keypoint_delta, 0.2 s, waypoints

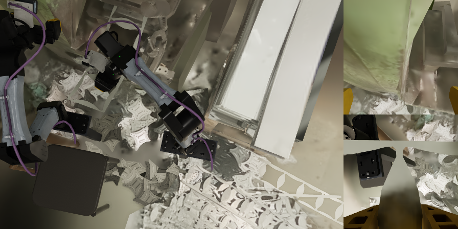R -240 1096 312, -55 83 -13, 32 35 88, 35. L -413 953 472, 16 56 81, 98 0 -20, 93. Camera 1969, 0 98 17, 100 0 0

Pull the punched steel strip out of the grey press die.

R500498498511512531488488469 L500500500496500501504500499
